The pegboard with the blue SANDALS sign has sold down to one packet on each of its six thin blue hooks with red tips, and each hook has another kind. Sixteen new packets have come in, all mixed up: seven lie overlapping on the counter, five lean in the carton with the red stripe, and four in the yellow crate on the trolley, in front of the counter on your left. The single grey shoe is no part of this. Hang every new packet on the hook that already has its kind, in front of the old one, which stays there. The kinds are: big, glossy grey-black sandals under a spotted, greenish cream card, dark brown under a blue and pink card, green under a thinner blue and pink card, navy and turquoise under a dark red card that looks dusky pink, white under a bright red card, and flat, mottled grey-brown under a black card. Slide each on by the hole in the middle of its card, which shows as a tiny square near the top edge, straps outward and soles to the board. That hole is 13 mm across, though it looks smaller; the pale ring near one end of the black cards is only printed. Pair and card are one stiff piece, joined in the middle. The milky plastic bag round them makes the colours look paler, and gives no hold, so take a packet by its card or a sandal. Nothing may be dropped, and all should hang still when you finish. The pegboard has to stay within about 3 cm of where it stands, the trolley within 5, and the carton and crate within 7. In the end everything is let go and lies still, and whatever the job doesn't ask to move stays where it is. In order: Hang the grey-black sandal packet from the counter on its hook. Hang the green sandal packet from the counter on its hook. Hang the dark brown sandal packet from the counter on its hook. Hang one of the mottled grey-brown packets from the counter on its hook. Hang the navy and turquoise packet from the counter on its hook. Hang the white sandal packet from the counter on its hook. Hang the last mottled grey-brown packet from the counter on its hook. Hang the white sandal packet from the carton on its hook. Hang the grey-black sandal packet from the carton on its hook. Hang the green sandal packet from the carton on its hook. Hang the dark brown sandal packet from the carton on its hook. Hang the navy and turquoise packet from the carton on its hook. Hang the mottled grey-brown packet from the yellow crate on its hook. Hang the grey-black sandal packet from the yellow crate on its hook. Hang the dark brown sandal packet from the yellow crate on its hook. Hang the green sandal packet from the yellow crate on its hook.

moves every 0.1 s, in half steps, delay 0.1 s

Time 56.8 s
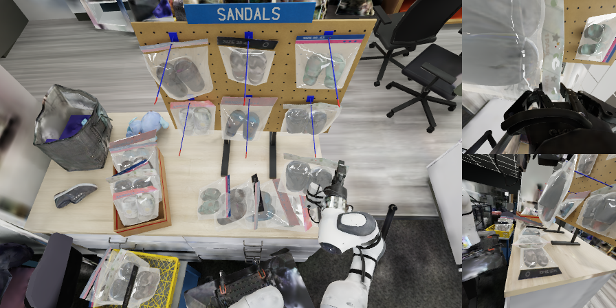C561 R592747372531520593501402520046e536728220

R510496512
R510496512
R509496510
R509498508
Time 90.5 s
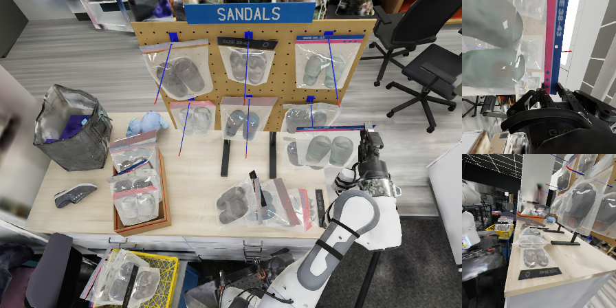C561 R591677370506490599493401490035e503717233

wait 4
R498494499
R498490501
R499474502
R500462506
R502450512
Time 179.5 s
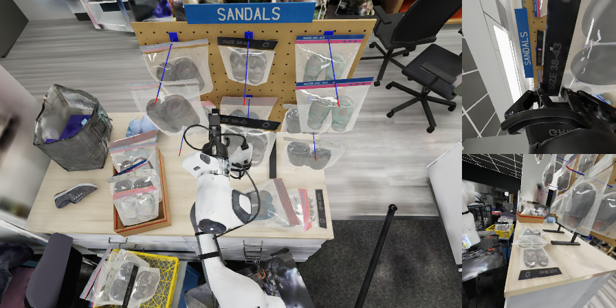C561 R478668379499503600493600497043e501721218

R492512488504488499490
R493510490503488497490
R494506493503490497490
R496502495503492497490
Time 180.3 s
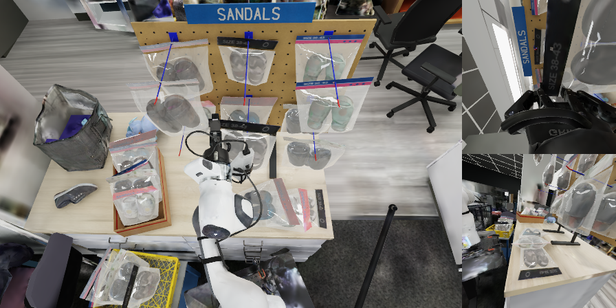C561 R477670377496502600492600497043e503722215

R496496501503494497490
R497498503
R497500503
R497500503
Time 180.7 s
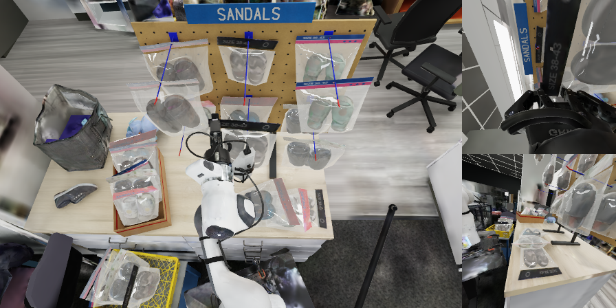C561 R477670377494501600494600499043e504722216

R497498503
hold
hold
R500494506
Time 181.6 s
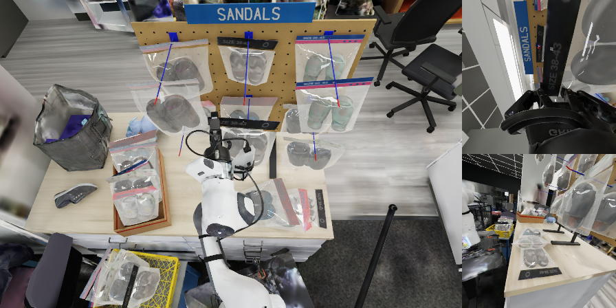C561 R477668378493500600494600499043e505721218

R503462539
R504470534
R503478530
R504482520
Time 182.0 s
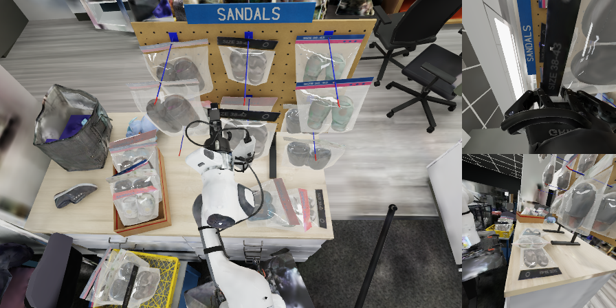C561 R477664383493499600494600500043e505720223

R505486515
R504490513
R505492509
R504494507
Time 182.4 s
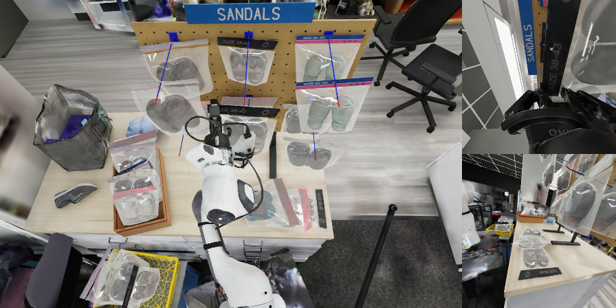C561 R477663385493499600494600500043e505719225

R504494505
R505494503
R505496503
R502496501
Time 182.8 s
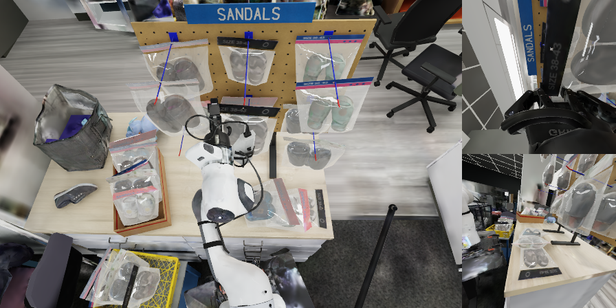C561 R477663385493500600494600500043e505719226

R502496501
hold
hold
hold
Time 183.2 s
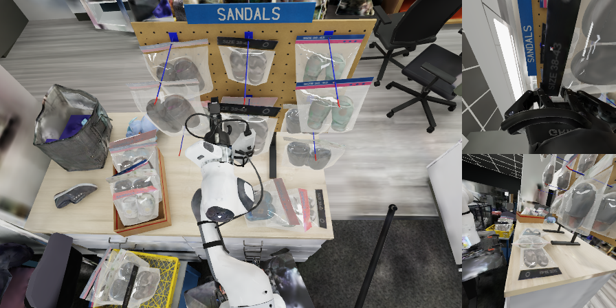C561 R478662385494501600494600499043e505719226

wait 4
R500500500
R501500502
R499500504
R500500508
R501500510
R502500512
R502498512
R500498513
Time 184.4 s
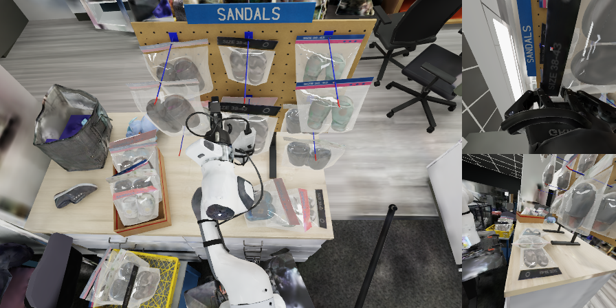C561 R478662387494501600494600498043e505718227

R499496511
R499496511
R499496511
R500496513
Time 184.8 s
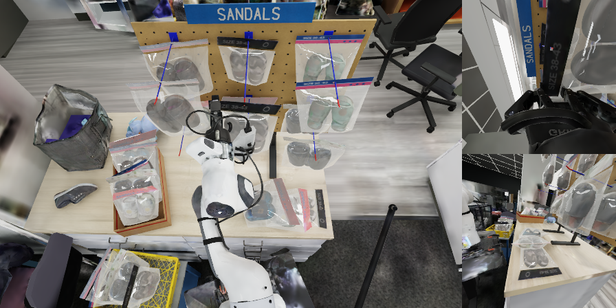C561 R478663388494502600494600498043e504718228

R500498513
R500498515
R500498513
R499496511
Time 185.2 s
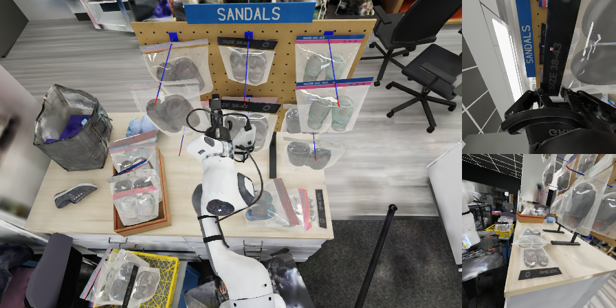C561 R478663390494502600494600498043e504718229

R498496507
R497494505
R499494502
R498494501
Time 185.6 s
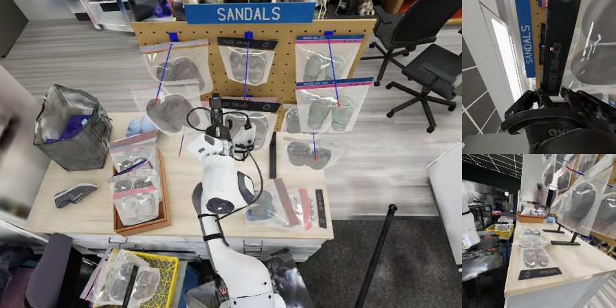C561 R478663391494502600494600497043e504718230

R498496501
hold
hold
hold
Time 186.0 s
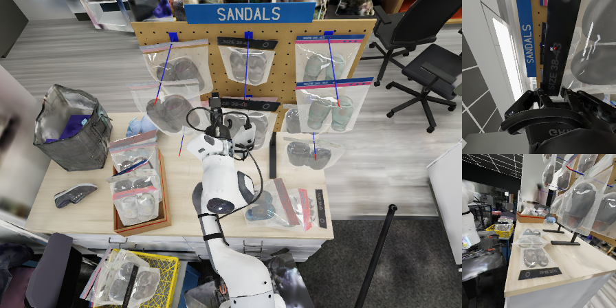C561 R478662391494501600494600499043e504718231

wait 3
R502502501
R504504505
R504506513
R504508520
R503508532
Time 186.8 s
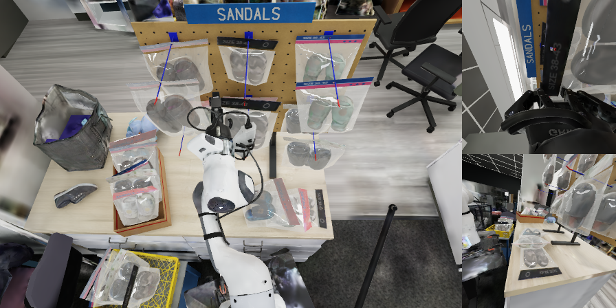C561 R478663391494501600494600499043e504717231

R504506541
R505502551
R505498557
R502496562
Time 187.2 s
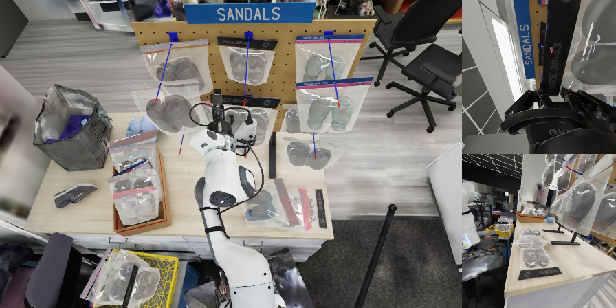C561 R479665397494501600494600498043e504717235

R500492563
R499492546
R499492544
R499492538
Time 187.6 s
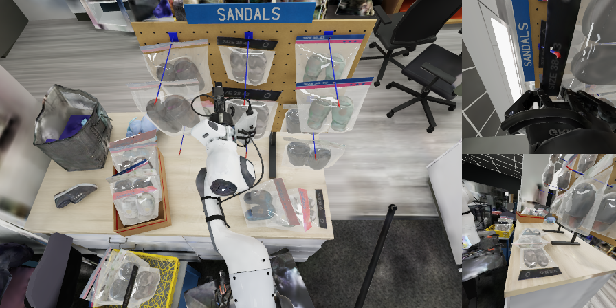C561 R480665404494501600495600499043e503716242

R498492536
R500492527
R499494525
R501494523
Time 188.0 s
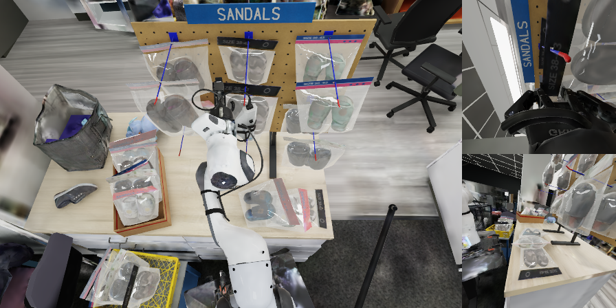C561 R480665409494501600495600499043e503716247

R501494523
R500494521
R500496521
R499496519
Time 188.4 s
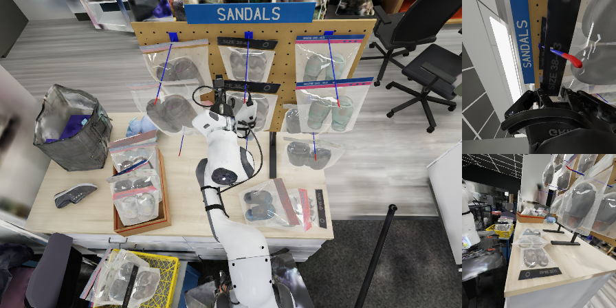C561 R480665412494501600495600499043e503716250

R500496515501498502522
R500496508501498502522
R499496504501500502522
R501498502499500502515
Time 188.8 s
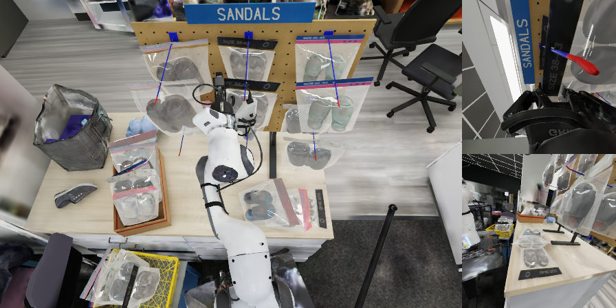C561 R480664413494500600495600499054e502716251

R501502504499500502507
R499504504
R499506504
R501504502
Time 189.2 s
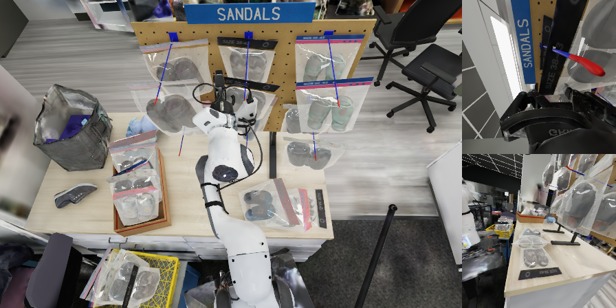C561 R480664414493500600495600499065e502716252

hold
hold
hold
hold
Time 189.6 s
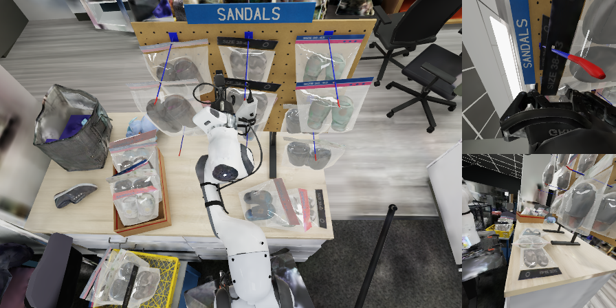C561 R480664414493500600494600499065e502716252

hold
hold
hold
hold
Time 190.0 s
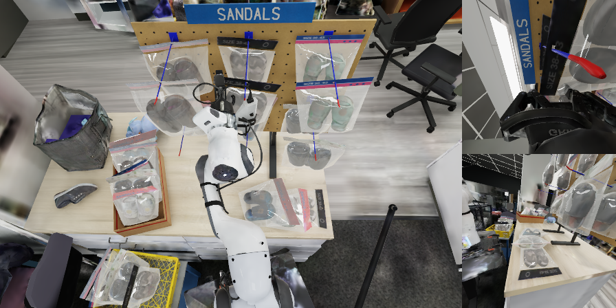C561 R480664414493500600494600499065e502716252

hold
hold
hold
hold
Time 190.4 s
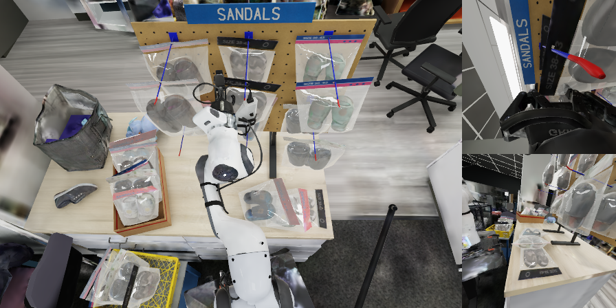C561 R480665414493501600494600499065e502716252

hold
hold
hold
hold
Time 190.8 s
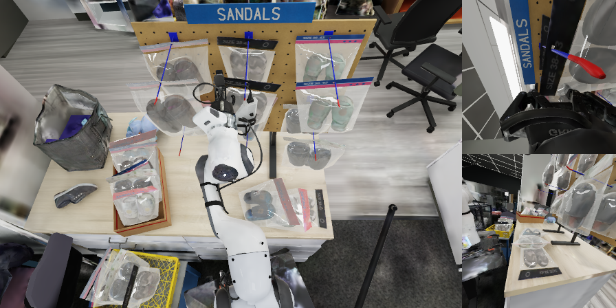C561 R480664414494501600494600499065e502716252

hold
hold
hold
hold
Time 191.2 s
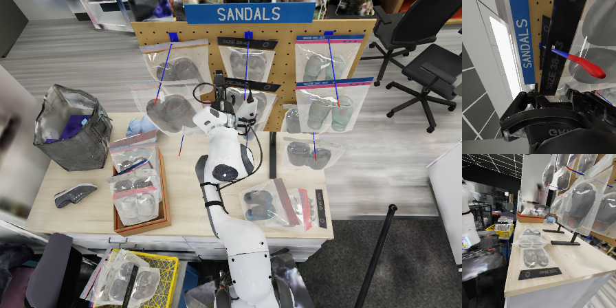C561 R480664414494501600494600499065e502716252

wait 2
R498502492
R498502486
R497502463
R495504443
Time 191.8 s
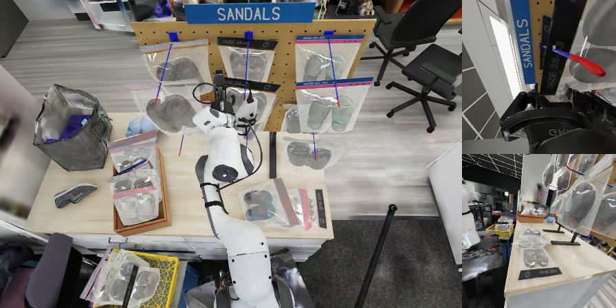C561 R480664413493500600494600499065e502716251

R494508418
R491510400
R491514400
R497528399494502500500
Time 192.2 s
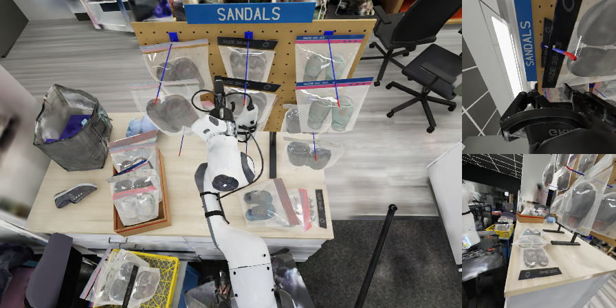C561 R480662404493500600494600500065e504716243

R503542399491504498500
R503542420491504498500
R511562434485506500506
R520580450479510500506
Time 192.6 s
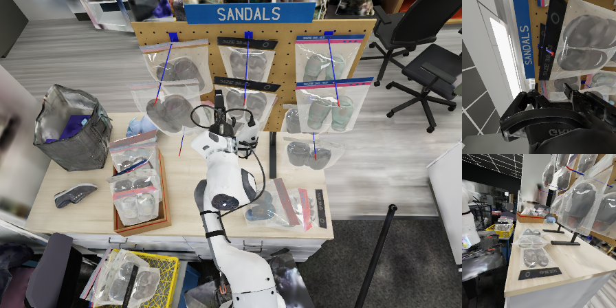C561 R481665392493504600494600496066e506718231

R519574465482508501500
R523578479480510502500
R530582487478512502500
R538592495475514501500
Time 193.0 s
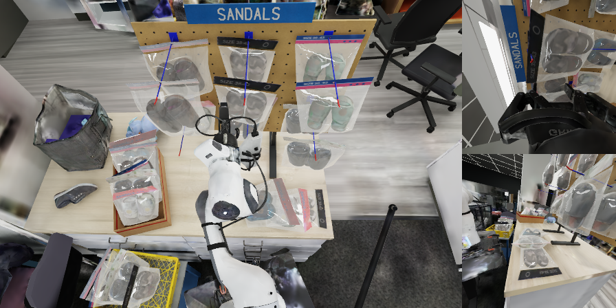C561 R484675387497515599493599485071e507719224

R530566497484512501500
R536566495484514503500
R543568496482516503500
R550580493478518504500
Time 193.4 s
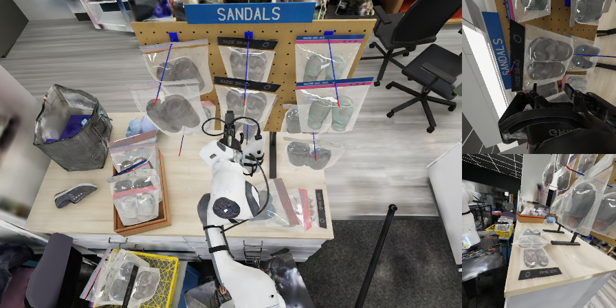C561 R488687387501527596492596474071e507720222

R540558494485516505500
R542560494485516505500
R546566493485518507500
R552578491481522508500
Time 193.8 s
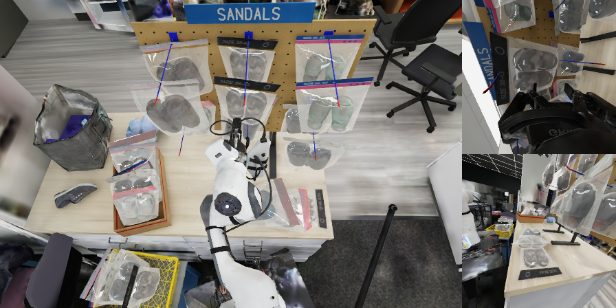C561 R494697386507537593488592464071e507720221

R541558492487518506500
R541560492487518506500
R544562493488520508500
R552574491486522508500
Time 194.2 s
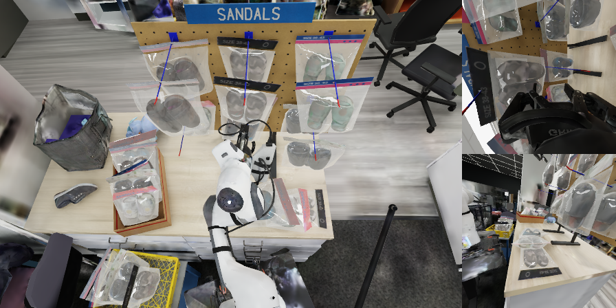C561 R500707385512546588482588456071e506721220

R542556494490518507500
R542560494490518507500
R544564493490520509500
R549576496488522510500
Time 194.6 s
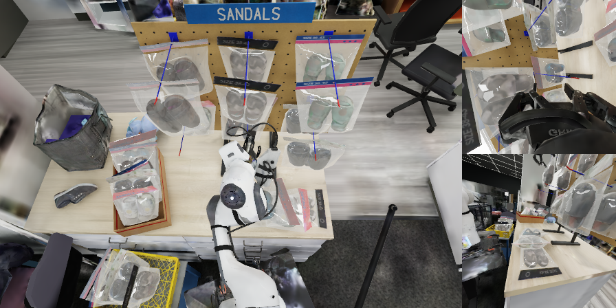C561 R506719385517555582474583450071e506721220

R541556496492518509500
R539560499492520509500
R542564500493522511500
R546576501491524511500
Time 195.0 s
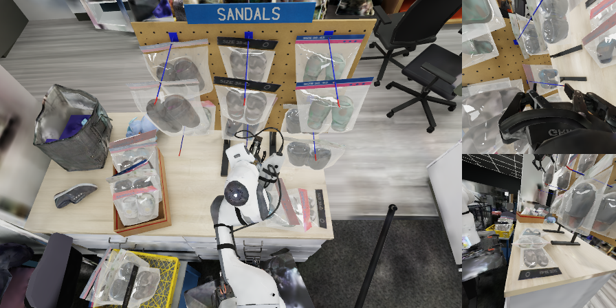C561 R510728384520561577467578447071e505720220

R537558504494520508500
R537562506494520508500
R537566506492522509500
R541578504492524509500
